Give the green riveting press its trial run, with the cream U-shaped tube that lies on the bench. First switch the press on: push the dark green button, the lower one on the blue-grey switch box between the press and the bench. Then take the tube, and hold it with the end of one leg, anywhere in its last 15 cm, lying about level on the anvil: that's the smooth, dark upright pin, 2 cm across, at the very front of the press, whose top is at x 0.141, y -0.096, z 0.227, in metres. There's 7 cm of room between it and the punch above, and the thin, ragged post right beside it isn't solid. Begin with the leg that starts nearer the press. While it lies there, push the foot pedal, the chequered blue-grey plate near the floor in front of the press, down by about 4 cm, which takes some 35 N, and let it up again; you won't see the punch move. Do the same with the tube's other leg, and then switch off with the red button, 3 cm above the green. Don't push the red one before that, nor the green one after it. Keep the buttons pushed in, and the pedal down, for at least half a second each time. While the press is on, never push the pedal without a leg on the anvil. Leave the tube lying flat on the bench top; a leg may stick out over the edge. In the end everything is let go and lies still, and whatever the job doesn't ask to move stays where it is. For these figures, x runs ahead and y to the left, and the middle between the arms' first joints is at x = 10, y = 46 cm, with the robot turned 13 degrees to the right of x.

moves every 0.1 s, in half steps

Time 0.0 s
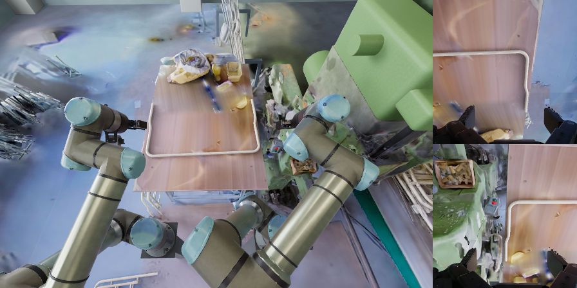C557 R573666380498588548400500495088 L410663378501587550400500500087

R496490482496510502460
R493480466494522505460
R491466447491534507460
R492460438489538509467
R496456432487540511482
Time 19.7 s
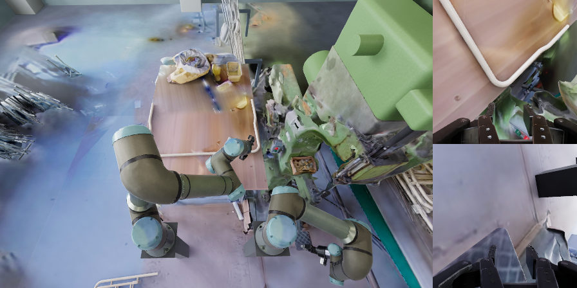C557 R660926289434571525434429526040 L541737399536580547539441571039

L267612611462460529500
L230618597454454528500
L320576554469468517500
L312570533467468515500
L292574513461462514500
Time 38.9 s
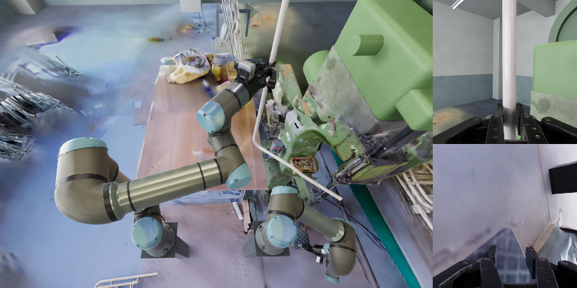C557 R660940292434571525434429526040 L544600396565499576576499435017

R498508504
R498508504
R498508504
R498508504
R498508504
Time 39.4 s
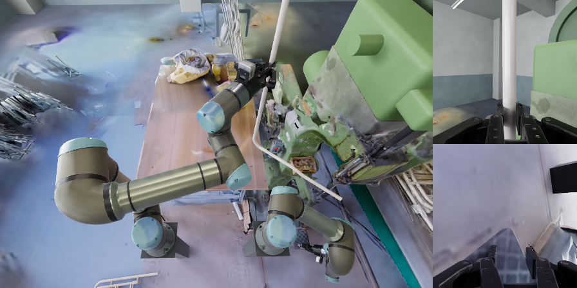C557 R660941292434571525434429526040 L544600396565499576576499435017

R498506504
R498504502
R498502502
R498502502
R498502502
R498504502
R498504502
R498502502
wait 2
R500504502
R498504502
R498502502
R498500502
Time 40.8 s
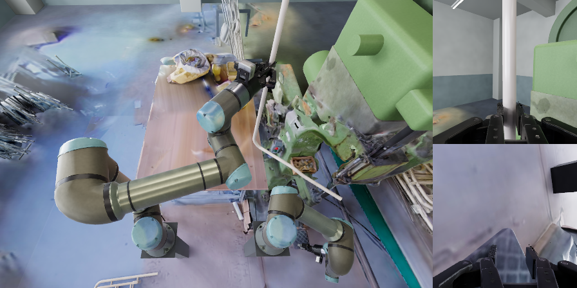C557 R660941293434571525434429526040 L544600396565499576576499435017

R498496500
R500496500
R500492500
R498492500
R500488498
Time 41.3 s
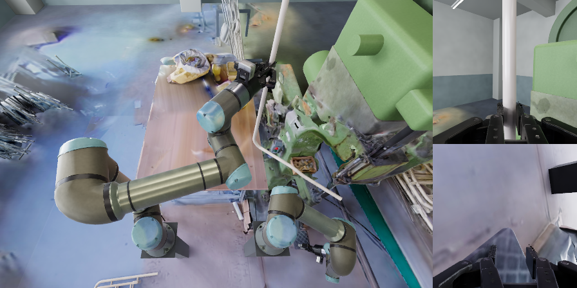C557 R660939292434571525434429526040 L544600396565499576576499435017

R500488498
R500486496
R498486496
R500486496
R500484496
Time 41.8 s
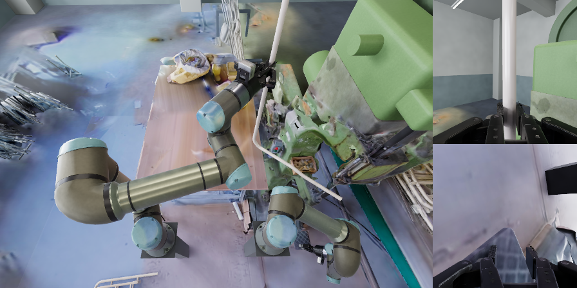C557 R660936291434571525434429526040 L544600396565499576576499435017

R500484496
R498482496
R498484496
R498482496
R500484496
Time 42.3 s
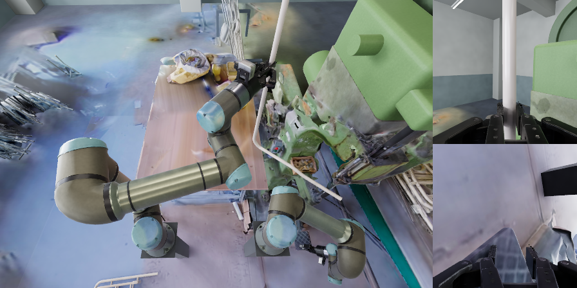C557 R660932290434571525434429526040 L544600396565499576576499435017

R498482496
R498484496
R498482496
R498482496
R505476493
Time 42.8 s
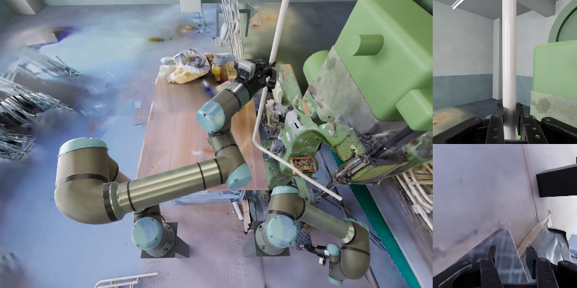C557 R659928290434570525434429526040 L544600396565499576576499435017

R506484495
R506492495
R504498498
R504498498
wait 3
L500488500
L500474500
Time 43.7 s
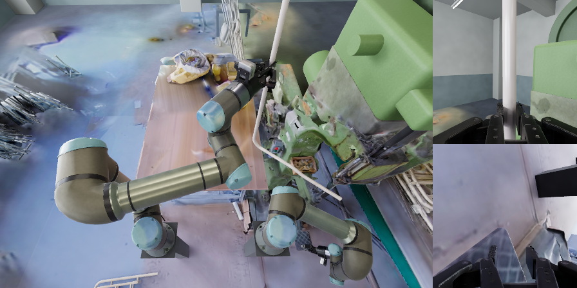C557 R660926289434571525434429526040 L544599396565499576576499435017

L506470497498506498490
L510478495496512496490
L515484493493522495490
L515482491493524493490
L513478489487528487490
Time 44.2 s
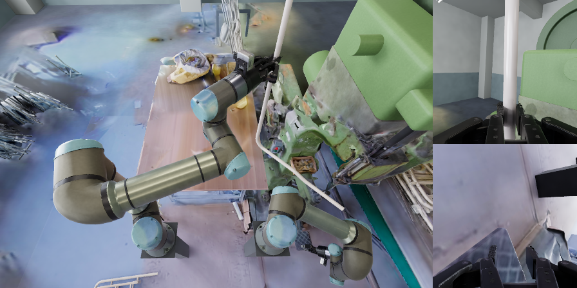C557 R660926289434571525434429526040 L547594394575500567566493426017

L511480487480530484490
L503482488474530480490
L501484488474526478490
L497486488470520479490
L495486488468518479490
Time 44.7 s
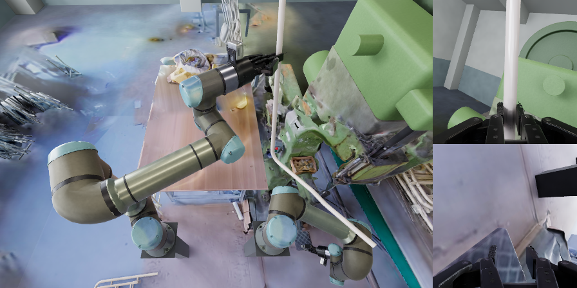C557 R660926289434571525434429526040 L547590392587499550547468418017

L493488489466516481490
L491486489466516479490
L493488489464514481490
L491488489462512481490
L493488489462510483490
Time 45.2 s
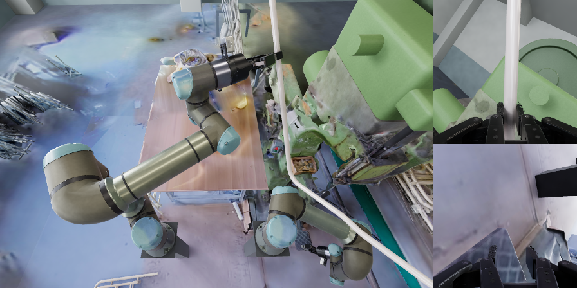C557 R660926289434571525434429526040 L546588389591498541532440427017

L491488487462510481490
L491488487462510481490
L491488487462508481490
L493488487460508483490
L493486487461506485490
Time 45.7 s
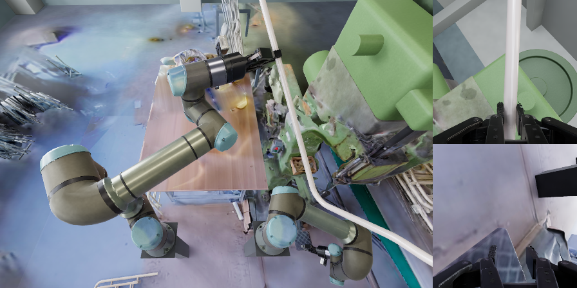C557 R660926289434571525434429526040 L544586386594497535517417447017

L493488487461506485490
L493488487461506485490
L495488486460506483490
L495488486461506485490
L495488486461504485490
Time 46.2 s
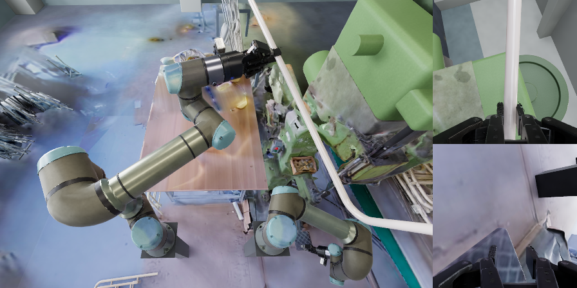C557 R660926289434571525434429526040 L543584384595497532506404472017

L495488486461504485490
L495486486459504486490
L497488486459504488490
L499488486463504489490
L499490488469502489490
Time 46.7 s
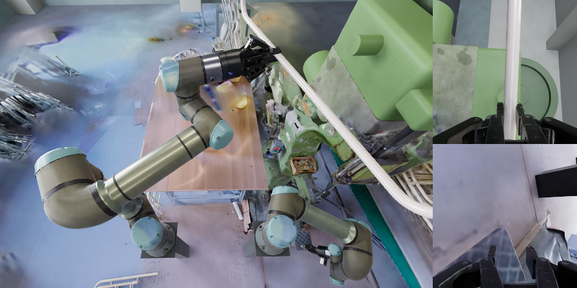C557 R660926289434571525434429526040 L542581381595497530495400506017

L499492490477502492490
L499494492483502493490
L500498496492502497490
L500496498
hold
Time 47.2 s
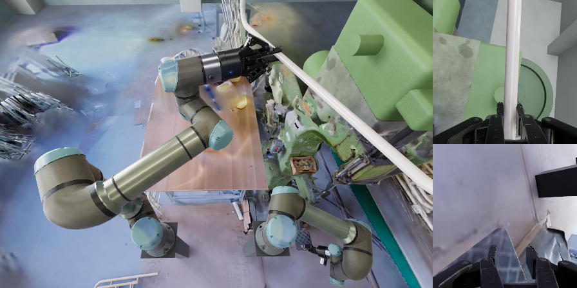C557 R660926289434571525434429526040 L542580379596497529492402516017

hold
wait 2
L504502498498498500490
L516506497492498499490
L531514491484496495490
L549524486475494492490
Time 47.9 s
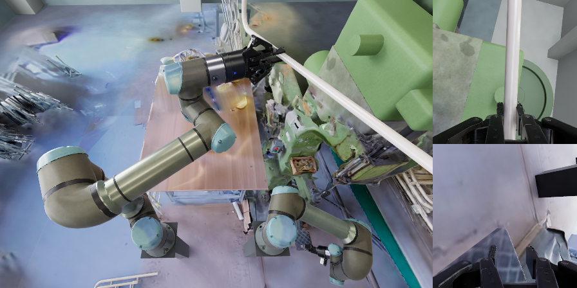C557 R660926289434571525434429526040 L546581379595497531489403522017

L564534478467492491490
L576540469461490487490
L581546461455488486490
L584550448450486482490
L581554437448486481490
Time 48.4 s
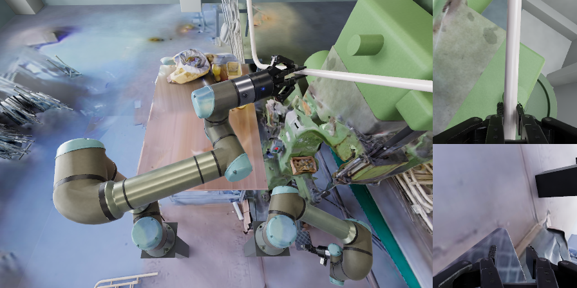C557 R660926289434571525434429526040 L563590370591498541476417551017

L578556425446484477490
L571558415446484475490
L562558406446484475490
L549558399447484473490
L537556396449484472490
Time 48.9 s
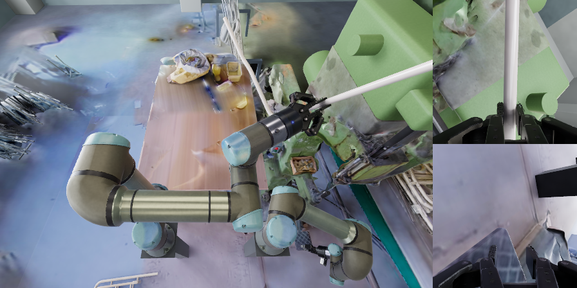C557 R660926289434571525434429526040 L577603350585500553454452575017

L525554395453484470490
L513550398455486472490
L503548403459486474490
L496542412464488477490
L491536422472488478490
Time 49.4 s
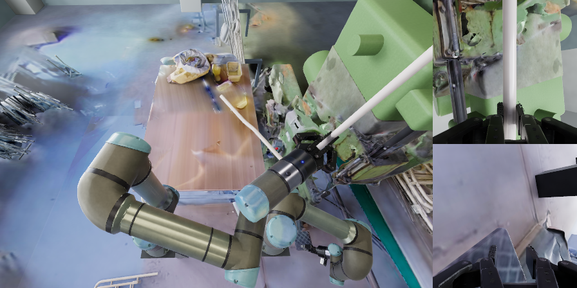C557 R660926289434571525434429526040 L579613328579501562438490578017

L488530437476490482490
L490524453483494487490
L493516470489496493490
L497508486
L498502496
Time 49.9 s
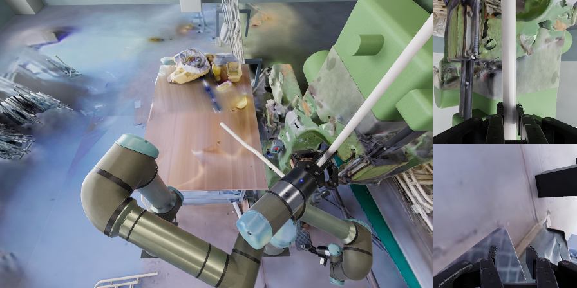C557 R660926289434571525434429526040 L577616320576501565435504576017

hold
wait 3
L522504476502506502490
L577514413502520502490
L649532320504540502490
L699554229506558503490
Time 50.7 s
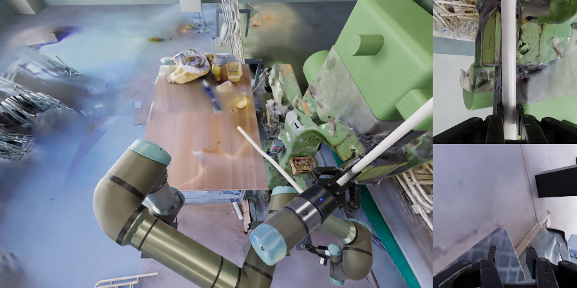C557 R660926289434571525434429526040 L594620300585501552448502585017

L637542303506542501490
L630556271506544501490
L623572236506550499490
L609568259506544501490
L575570288506540501490
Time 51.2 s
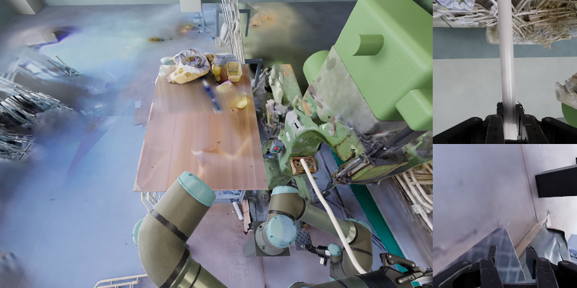C557 R660926289434571525434429526040 L622633247598500519481497598018

L555566310504534500490
L554568300504536500490
L520532412502516500490
L504506480
hold
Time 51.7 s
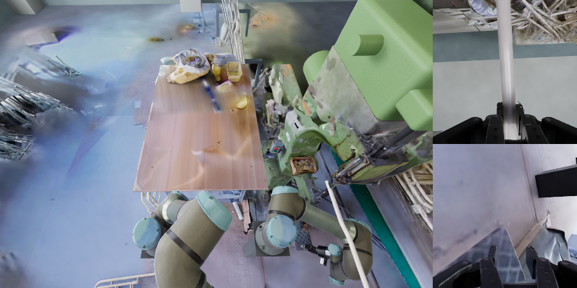C557 R660926289434571525434429526040 L629643219600500502498495600018

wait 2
L500516502
L500546500502500500490
L500560500
L502544498
L500516498
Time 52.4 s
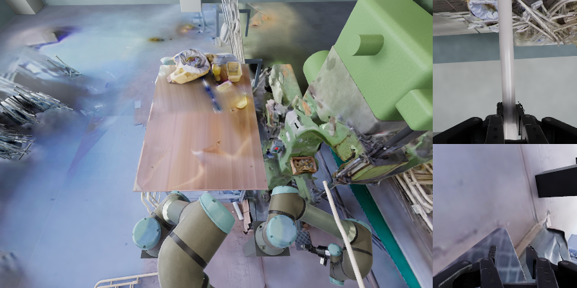C557 R660926289434571525434429526040 L629650220600500502498494600018

L502504498
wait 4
R500502500
R500506498
R500510500
R494512503
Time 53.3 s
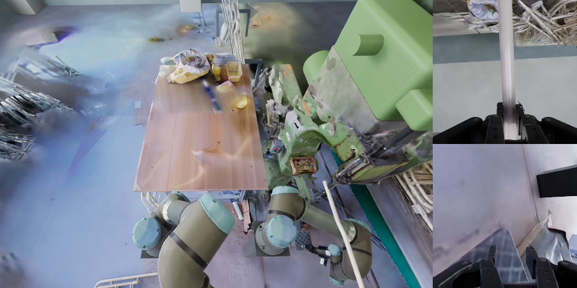C557 R660927289434571525434430526040 L629651220600500502498494600018

R494510503
R496506502
R496506502
R496506502
R496508502
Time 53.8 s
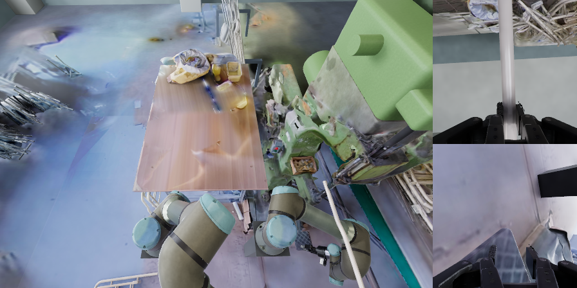C557 R660928289434571525434430526040 L629651220600500502498494600018

R496506502
R496506502
R494506503
R496508504
R496508504
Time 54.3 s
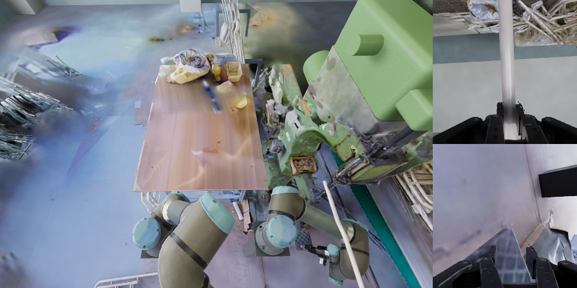C557 R660929289434571525434430526040 L629651220600500502498494600018

R496506504
R494506503
R496506502
R496508502
R494510503
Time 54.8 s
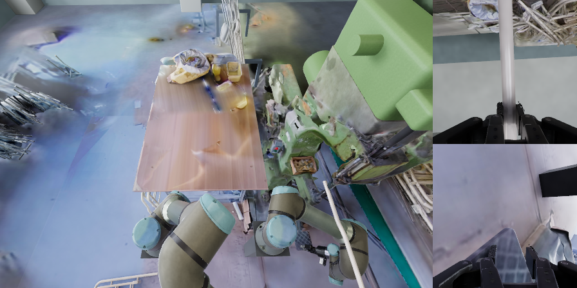C557 R660930289434571525434429526040 L629651220600500502498494600017

R494510505
R494510505
R494510505
R494512505
R494512505
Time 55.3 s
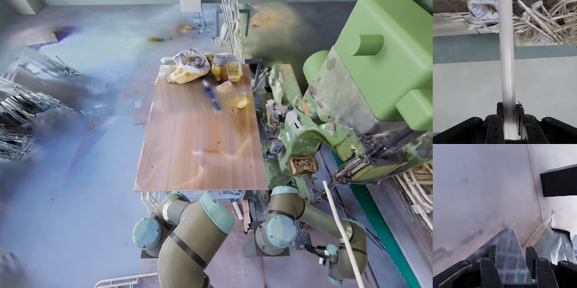C557 R660931290434571525434429526040 L629651220600500502498494600017

R494514505
R494514505
R495516507
R495518507
R495518507
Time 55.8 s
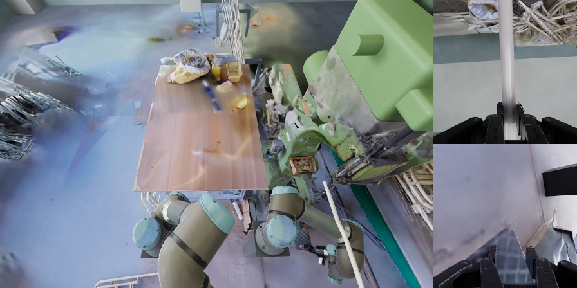C557 R660933290434571525434429526040 L629651220600500502498494600017

R495518507
R495516507
R495516507
R495516507
R495516507
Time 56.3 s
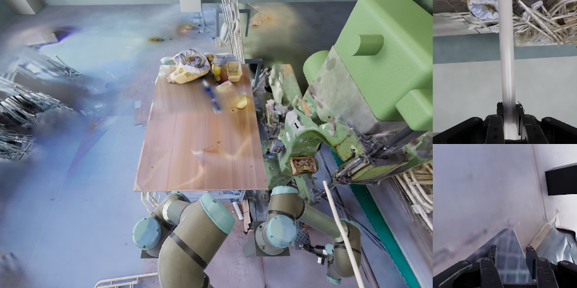C557 R660936291434571525434429526040 L629651220600500502498494600017

R495512507
R495512507
R495512507
R495514507
R495512507
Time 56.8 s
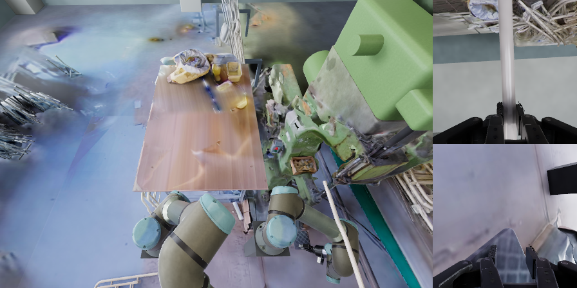C557 R660938291434571525434429526040 L629651220600500502498494600017

R495512507
R495510507
R496510504
R494510505
R495510507
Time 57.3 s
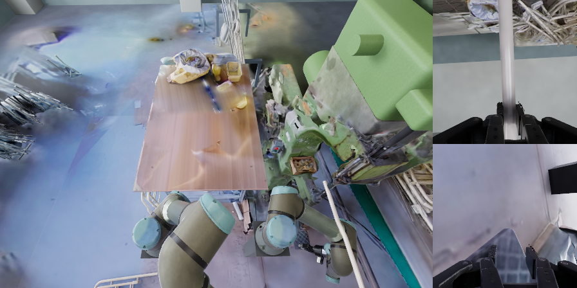C557 R660939292434571525434429526040 L629651220600500502498494600017

R494510505
R495510507
R494510505
R494508505
R495510507
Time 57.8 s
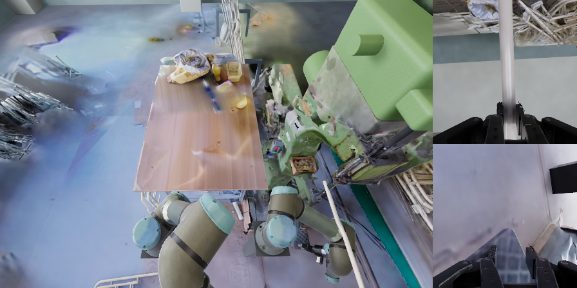C557 R660940292434571525434429526040 L629651220600500502498494600017

R495510507
R495510507
R496508504
R494506505
R494506505
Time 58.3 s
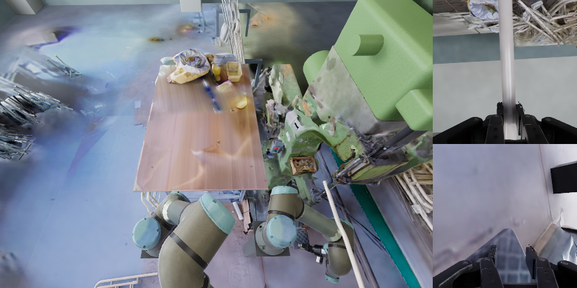C557 R660941292434571525434429526040 L629651220600500502498494600017

R494504505
R496504504
R496504504
R496504504
R494504505
R494504505
R496504504
R496504504
R496504504
R494504505
R494504505
R496502502
R496500502
R496498502
R496494500
R496492500
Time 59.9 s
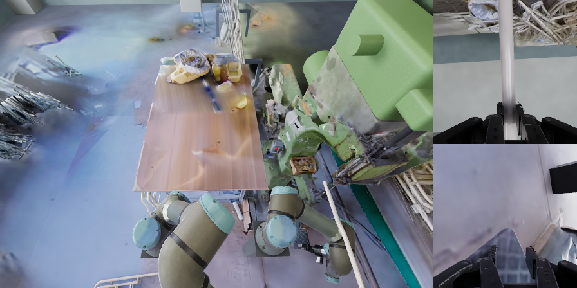C557 R660940292434571525434429526040 L629651220600500502498494600017

R496490498
R496490498
R496488498
R496488498
R496486498
